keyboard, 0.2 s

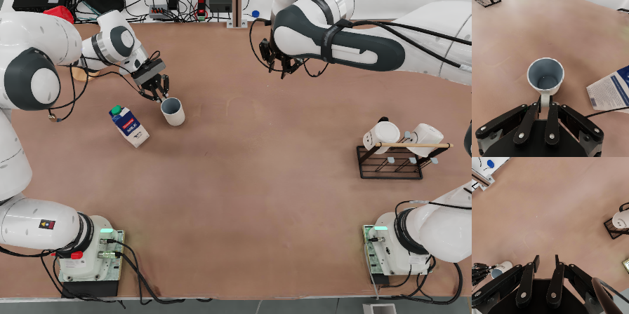R 124 721 563, 0 100 0, 83 -1 -55, 40. L -294 973 617, 36 84 -41, -75 0 -66, 19. Camera 1036, -1 93 36, 100 1 0

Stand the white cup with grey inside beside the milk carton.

R> x1 L> z40
